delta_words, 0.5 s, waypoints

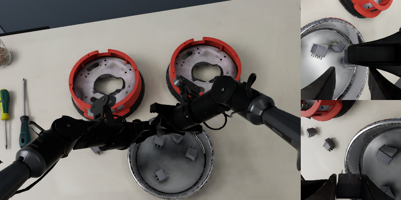R -9 734 267, -69 73 -3, 73 68 -12, 28. L -42 706 243, 69 66 30, 69 -73 3, 40. Camera 852, -4 90 43, 100 4 0

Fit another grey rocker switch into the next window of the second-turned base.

R up 5 away 8 tipaway 1 cw 1 tipleft 1 close 28 L right 2 away 1 tipaway 1 open 1
